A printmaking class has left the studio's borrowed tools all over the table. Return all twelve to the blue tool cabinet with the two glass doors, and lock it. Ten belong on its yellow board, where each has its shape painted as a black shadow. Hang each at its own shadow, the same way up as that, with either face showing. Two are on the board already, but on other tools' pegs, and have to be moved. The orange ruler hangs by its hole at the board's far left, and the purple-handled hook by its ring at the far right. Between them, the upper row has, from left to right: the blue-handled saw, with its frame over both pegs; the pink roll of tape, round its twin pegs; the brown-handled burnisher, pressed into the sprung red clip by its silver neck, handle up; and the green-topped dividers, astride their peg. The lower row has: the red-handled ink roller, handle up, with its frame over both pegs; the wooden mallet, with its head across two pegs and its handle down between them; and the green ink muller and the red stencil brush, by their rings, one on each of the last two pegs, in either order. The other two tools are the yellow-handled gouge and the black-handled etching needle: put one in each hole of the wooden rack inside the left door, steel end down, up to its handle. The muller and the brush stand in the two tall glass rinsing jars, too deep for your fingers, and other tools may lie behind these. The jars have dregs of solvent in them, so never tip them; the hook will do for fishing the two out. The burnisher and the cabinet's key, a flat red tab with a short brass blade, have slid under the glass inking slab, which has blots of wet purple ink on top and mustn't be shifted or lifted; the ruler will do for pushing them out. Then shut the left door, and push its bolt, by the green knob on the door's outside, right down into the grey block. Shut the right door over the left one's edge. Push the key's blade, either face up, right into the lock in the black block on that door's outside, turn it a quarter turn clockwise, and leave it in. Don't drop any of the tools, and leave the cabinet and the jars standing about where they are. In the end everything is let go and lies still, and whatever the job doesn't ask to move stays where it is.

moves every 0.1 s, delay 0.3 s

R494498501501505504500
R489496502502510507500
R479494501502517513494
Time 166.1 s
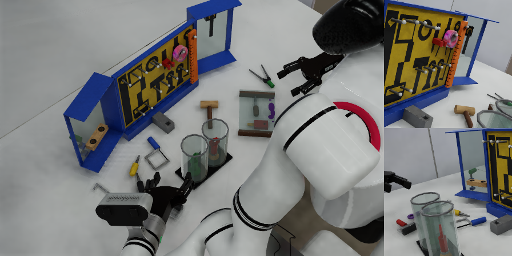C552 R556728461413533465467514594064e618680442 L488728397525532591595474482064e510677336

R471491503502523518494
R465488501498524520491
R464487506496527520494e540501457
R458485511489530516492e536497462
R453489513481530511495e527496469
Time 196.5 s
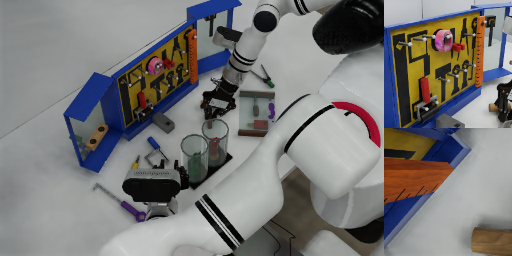C552 R511759460464593488593536500012e585650466 L486724402505542591600500495022e485639306

R496472503506493505490
R494468503511487510490
R488469502516482515490
R484472502520479518490e523498513
R482476496522478518490e528521505
R486486498523481516490
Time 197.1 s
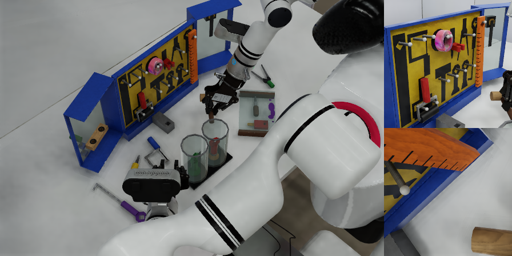C552 R510748458455589493588545518012e590645472 L486724402505542591600500495022e485639306

R485492495525482515490
R481492492526484515490
R481496492527486513490
R479498494528488513490
R478501498528492512490e510544456
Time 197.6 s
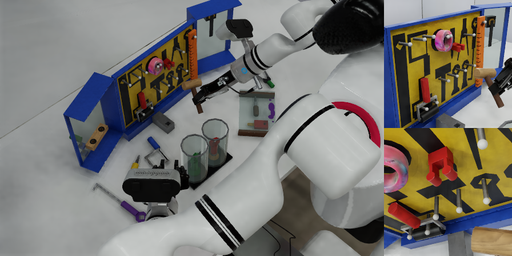C552 R500739457431571510557546568012e599656469 L486724402505542591600500495022e485639306

R478503500528495511490e503539451
R482504499520497508490
R485503498514498505490
R491501500507499503490
R496499497
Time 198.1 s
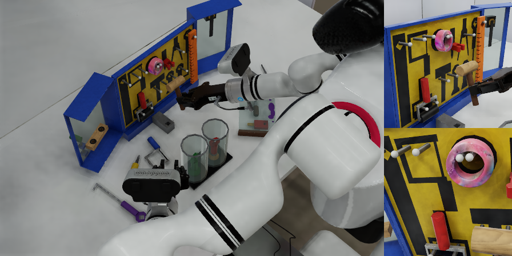C552 R489739459416546529540515590012e602673453 L486724402505542591600500495022e485639306

hold
hold
hold
R498500501500502499490
R498501502499503498490
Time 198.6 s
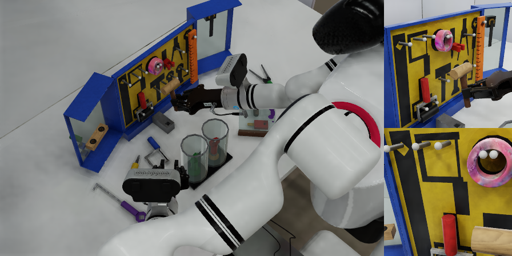C552 R487739459415542532539510591012e600675448 L486724402505542591600500495022e485639306

R495501503
R493501505
R491501506
R490500507e485493503
R489500507e485492503
R489499510
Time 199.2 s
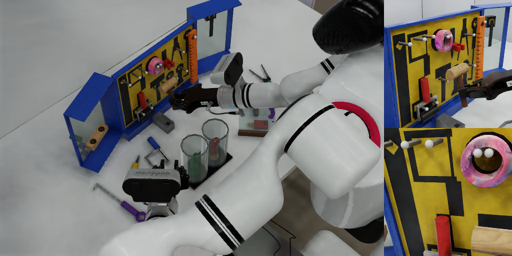C552 R485741462417544534542511590012e597674447 L486724402505542591600500495022e485639306

R493503505
R496505500
R498504498
R499501498
R499500498
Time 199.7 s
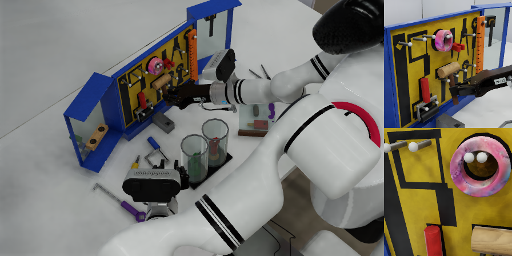C552 R482742465417544534542511590012e592672447 L486724402505542591600500495022e485639306

R499500498
R499500498
hold
hold
hold
R500500500500501499514
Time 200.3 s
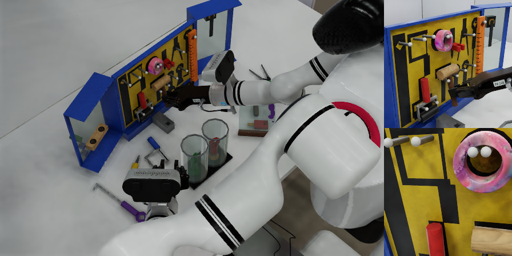C552 R481742465417544533542511590012e591672446 L486724402505542591600500495022e485639306

R500500500500501499510
R500500499499500501507
R500499500
R502501501
hold
hold
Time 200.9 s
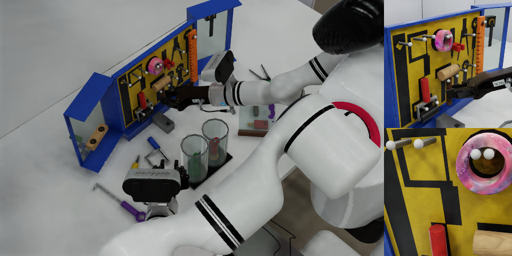C552 R481742464417544533542511590021e592673446 L486724402505542591600500495022e485639306

R508497496
R516495491
R522495490498500499500
R525494493497499498500
R528487500496499497505
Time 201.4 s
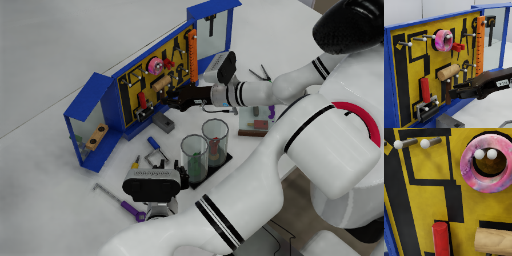C552 R484741461416544533541510591021e595673449 L486724402505542591600500495022e485639306

R530481507496500496505
R530471517497504494508
R529463524498507491506
R523455528500510491500
R519453529502513490500e489481515
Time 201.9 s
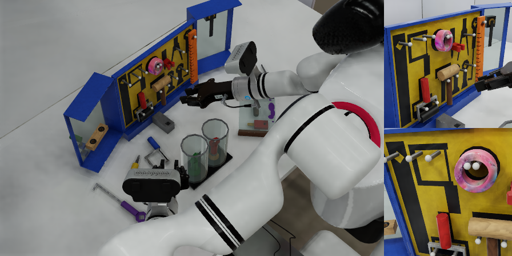C552 R498732460419552529541513590027e605669459 L486724402505542591600500495022e485639306

R515455525503514490500e478488504
R514458520502515491500
R508467512502511494500
R503476507503507496500
R502489502501503497500
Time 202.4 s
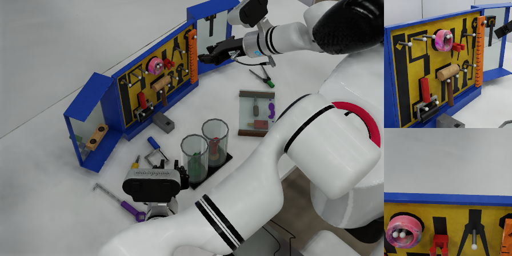C552 R509709475440564548564502577030e601659468 L486724402505542591600500495022e485639306

R499496500
hold
hold
hold
R492502507
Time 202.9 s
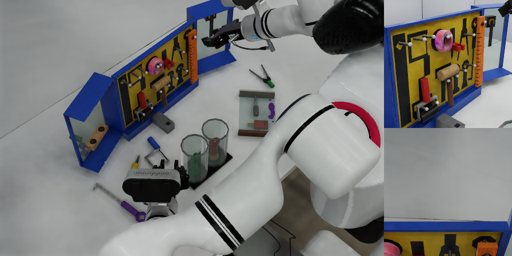C552 R510703476445565553568498573030e593656467 L486724402505542591600500495022e485639306

R485504514500501501500
R483508516
R483511514
R487511511
R489510507
R491510506
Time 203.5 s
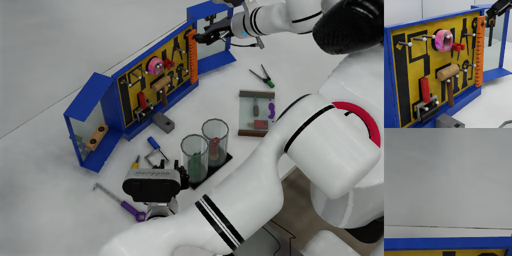C552 R503706483446565554569498572030e592655467 L486724402505542591600500495022e485639306

R491509505
R495505502
R498501499
R499501498500500500470
R499501498500500500470
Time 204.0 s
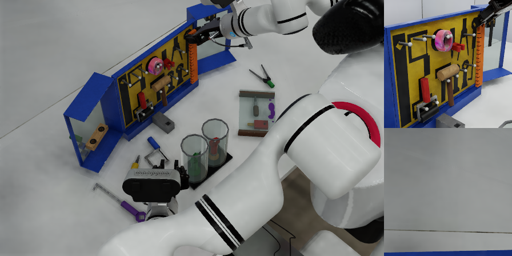C552 R499710487446565553569499572030e591656467 L486724402505542591600500495022e485639306

R500501500500500500479
R500500500500500500480
R500500499500500500480
hold
R503498497
R506495494
R509495492
R512497490
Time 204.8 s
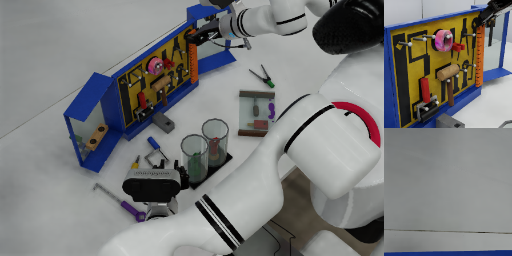C552 R499710486445565553569499572022e591656467 L486724402505542591600500495022e485639306

R513498491498502501490
R513499491497503502490
R521503488490508508490
R529507485483512512490
R538514488479516513490
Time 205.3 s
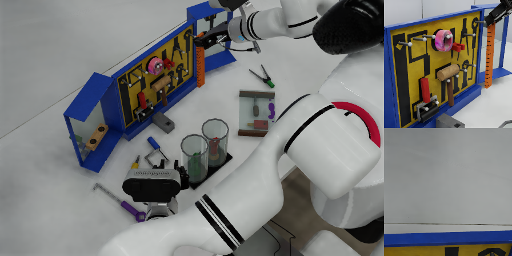C552 R505708481445565553571502571022e596659466 L486724402505542591600500495022e485639306

R541517490476519515490e556533481
R544521491475520515490e562531474
R545523490474521514490
R546524491474520512490
R546523494475520512490
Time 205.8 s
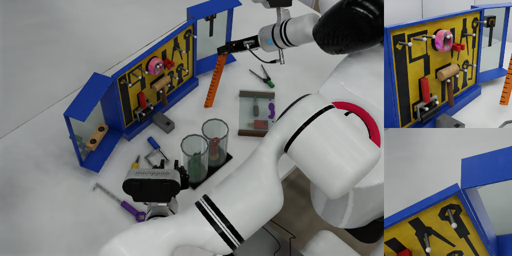C552 R522714473441568543580546538021e617669459 L486724402505542591600500495022e485639306

R547524494474521511490
R548524494474522510490
R549524494474522509490e552485462
R548523493473521508490
R549524493473522507490
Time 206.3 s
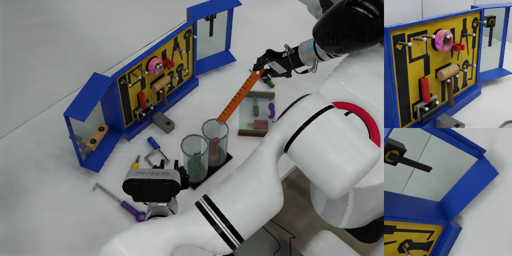C552 R544726468438572532570569480021e647671444 L486724402505542591600500495022e485639306

R550524494474522506490
R550523493474522504490
R550522494474523504490
R549521494474523503490
R551522494474523502490
